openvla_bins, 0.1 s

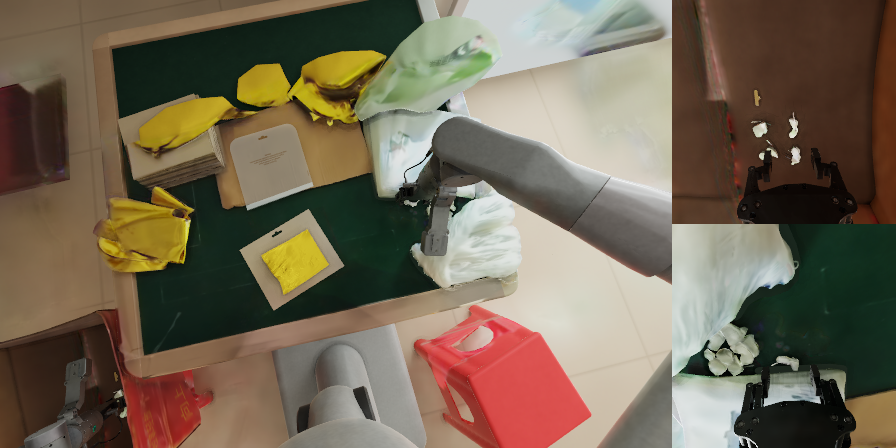R 183 -57 683, 1 18 98, -100 4 0, 49. L -600 485 811, -20 17 97, 92 -31 24, 49. Camera 703, -1 -19 -98

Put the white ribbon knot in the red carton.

128 128 130 128 129 132 180 128 128 128 128 128 128 181
